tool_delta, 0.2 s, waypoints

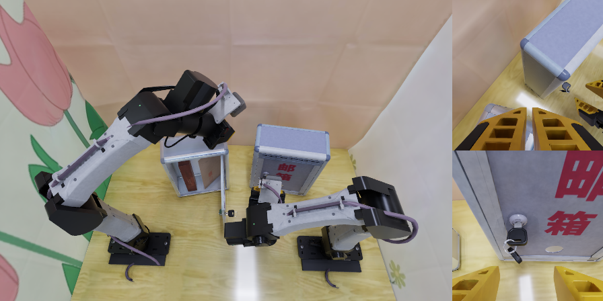R 113 720 298, 17 49 86, 99 -4 -17, 42. L -5 522 388, 58 72 38, 55 0 -84, 3. Camera 873, -2 85 53, 100 2 0

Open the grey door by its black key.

R510496498501504504501 L500500500500500500499
